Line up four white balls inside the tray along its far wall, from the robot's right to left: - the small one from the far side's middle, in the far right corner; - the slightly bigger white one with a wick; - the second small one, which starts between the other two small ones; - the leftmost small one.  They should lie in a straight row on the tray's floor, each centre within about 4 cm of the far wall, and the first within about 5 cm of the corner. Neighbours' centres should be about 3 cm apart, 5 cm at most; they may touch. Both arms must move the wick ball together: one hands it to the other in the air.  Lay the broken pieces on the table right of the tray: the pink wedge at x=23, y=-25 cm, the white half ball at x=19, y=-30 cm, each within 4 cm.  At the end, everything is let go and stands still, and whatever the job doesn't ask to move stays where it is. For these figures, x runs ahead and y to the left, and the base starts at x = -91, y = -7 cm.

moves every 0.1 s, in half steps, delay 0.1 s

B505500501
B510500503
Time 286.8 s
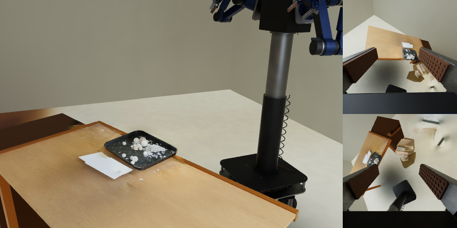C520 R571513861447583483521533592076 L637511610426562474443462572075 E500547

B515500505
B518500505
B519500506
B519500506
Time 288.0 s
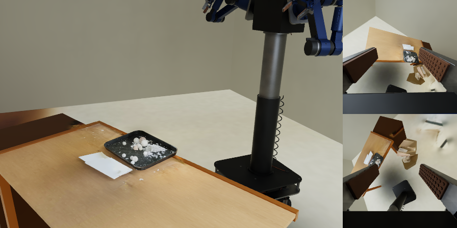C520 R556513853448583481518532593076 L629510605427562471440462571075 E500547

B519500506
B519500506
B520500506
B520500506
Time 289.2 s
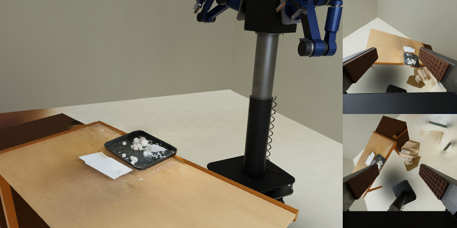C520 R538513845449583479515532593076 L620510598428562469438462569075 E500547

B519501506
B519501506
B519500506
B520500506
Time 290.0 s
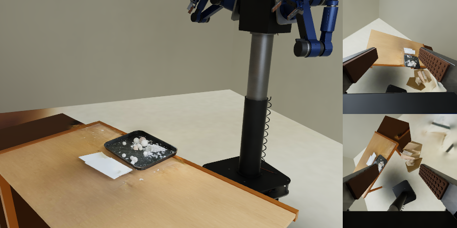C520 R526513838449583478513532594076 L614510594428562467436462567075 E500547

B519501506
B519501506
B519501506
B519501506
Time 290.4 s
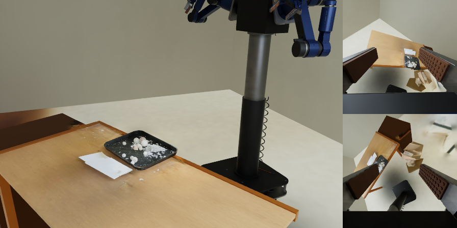C520 R521513835449583477511532594076 L611510592429562466436462566075 E500547

B519501506
B519501506
B520501506
B520500506
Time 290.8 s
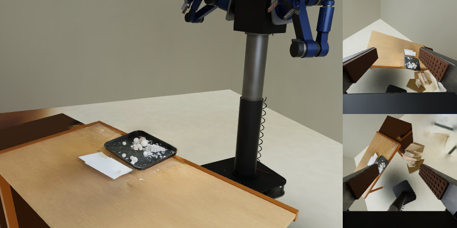C520 R515513831450583477510532594076 L608510589429562465435462566075 E500547

B520500506
B519500506
B519501507
B519501506
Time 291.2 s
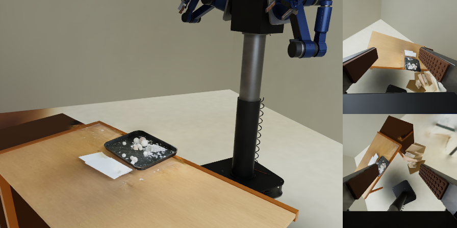C520 R509513828450583476509532594076 L605510587430562465434462565075 E500547

B519501506
B520501506
B520501506
B520501506
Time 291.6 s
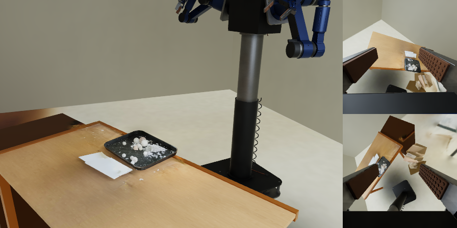C520 R504513825450583476508532594076 L602510585430562464433462564075 E500547

B519501506
B519501506
B519501506
B519500506
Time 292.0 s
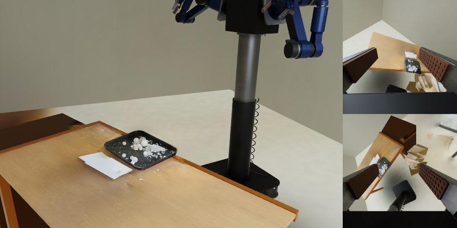C520 R498513821450583475507532594076 L600510582430562463433462563075 E500547

B519500506
B519500506
B520501506
B520501506
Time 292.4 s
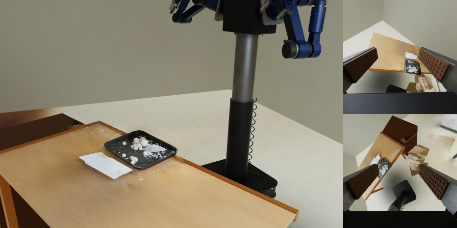C520 R493513817451583475506532594076 L597510580431562462432462563075 E500547

B520501506
B519501506
B519501506
B519501506
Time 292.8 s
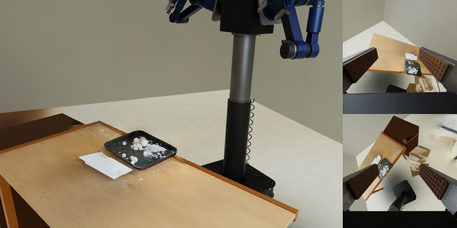C520 R487513814451583474505532594076 L594510577431562461431462562075 E500547

B519501506
B520500506
B520500506
B520500506
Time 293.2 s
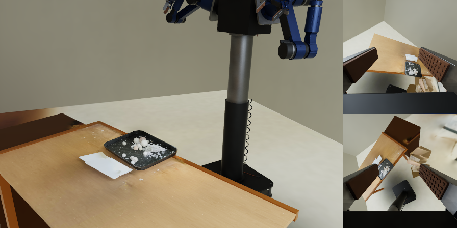C520 R482513810451583473504532595076 L592510575432562461430462561075 E500547

B519501506
B519501506
B519501506
B519501506
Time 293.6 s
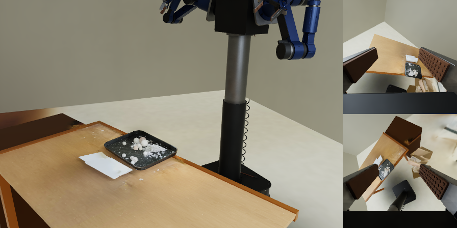C520 R477513806452583473503532595076 L589510572432562460430462560075 E500547

B519500506
B519500506
B520500506
B520501507
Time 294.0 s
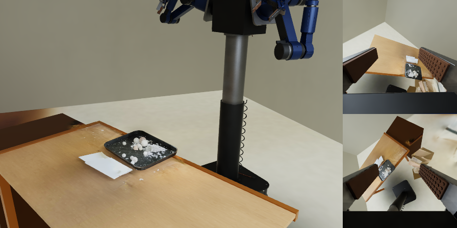C520 R471513802452583472502532595076 L586510570433562459429462559075 E500547

B520501506
B520501506
B519501506
B519501506
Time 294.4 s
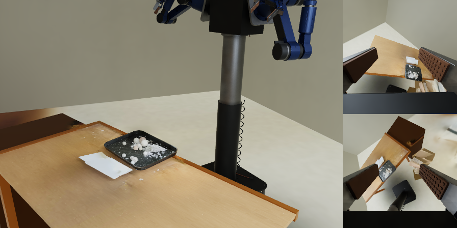C520 R466513798452583472500532595076 L584510567433562458428462558075 E500547

B519501506
B519500506
B519500506
B520500506
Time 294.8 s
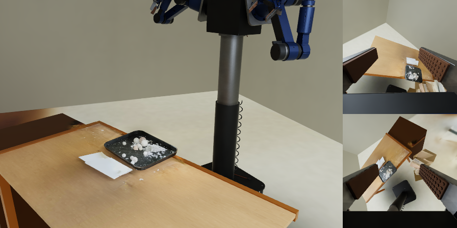C520 R461513794453583471499532595076 L581510565434562457428462558075 E500547

B520501506
B520501506
B520501506
B519500506
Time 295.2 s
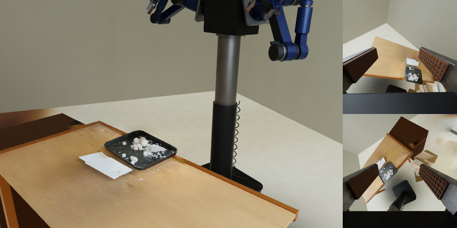C520 R456513790453583471498532595076 L579510562434562457427462557075 E500547

B519500506
B519500506
B519501506
B519501506
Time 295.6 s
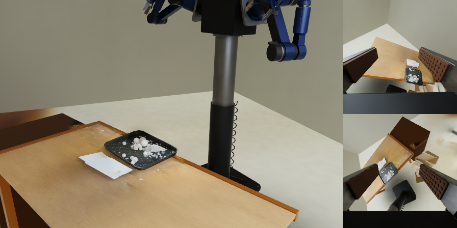C520 R450513786453583470497532595076 L576510559435562456426462556075 E500547

B519501506
B520501506
B520500506
B520500506
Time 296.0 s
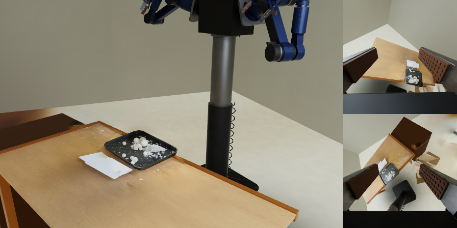C520 R445513782454583470496532595076 L574510557435562455426462555075 E500547

B520500506
B519501506
B519501506
B519501506
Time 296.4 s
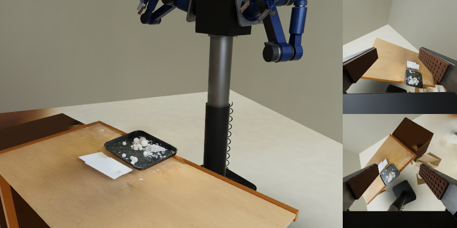C520 R440513778454583469495532594076 L571510554436562454425462554075 E500547

B519500507
B520500506
B520500506
B520501506
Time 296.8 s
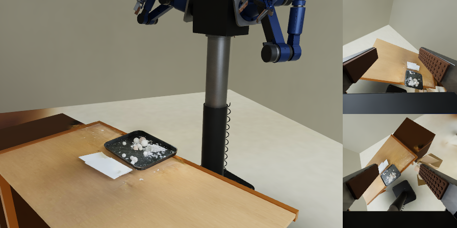C520 R435513773454583468494532594076 L569510551436562454424462553075 E500547

B520501506
B519501506
B519500506
B519500506
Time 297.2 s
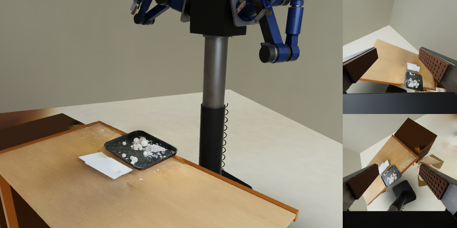C520 R430513769455583468493532594076 L567510548437562453424462552075 E500547

B519500506
B520501506
B520501506
B520501507
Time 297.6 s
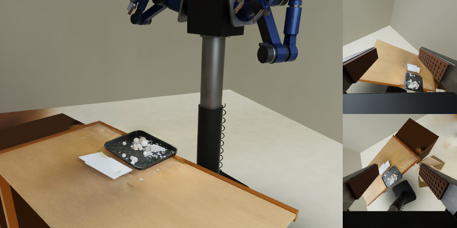C520 R426513765455583467492532594076 L564510546437562452423462552075 E500547

B520500506
B519500506
B519500506
B519501506
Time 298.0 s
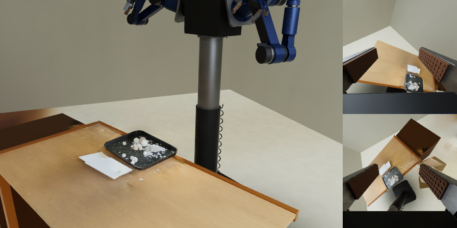C520 R421513760456583467491532594076 L562510543438562451423462551075 E500547

B519501506
B520501506
B520500506
B520500506
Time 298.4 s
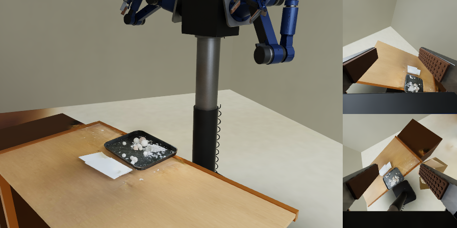C520 R416513756456583466489532594076 L560510540439562451422462550075 E500547

B520500506
B519500506
B519501506
B519501506
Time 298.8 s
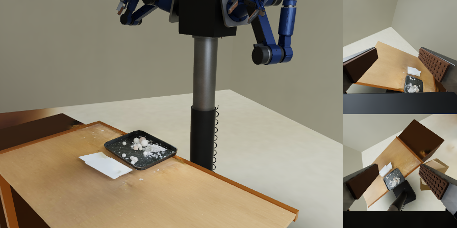C520 R411513751456583466488532594076 L557510537439562450421462549075 E500547

B519501506
B520500506
B520500506
B520500506
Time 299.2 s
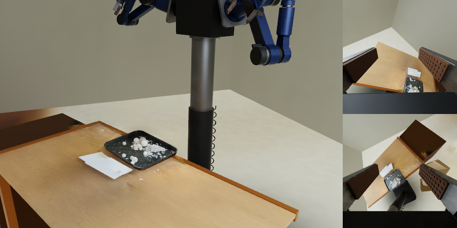C520 R407513746457583465487532594076 L555510534440562449421462548075 E500547

B520500506
B519500506
B519500506
B519501506
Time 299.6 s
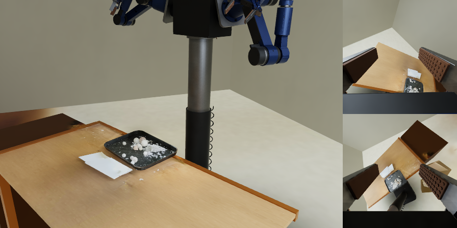C520 R402513742457583465486532594076 L553510531440562449420462547075 E500547

B519501506
B520501506
B515500505
B510500503
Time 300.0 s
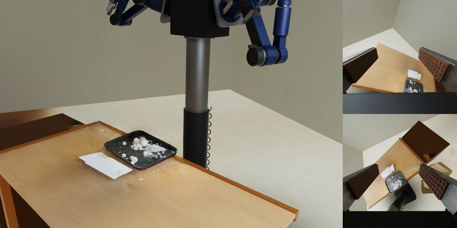C520 R397513737458583464485532593076 L551510528441562448420462546075 E500547

B505500502
hold
hold
hold
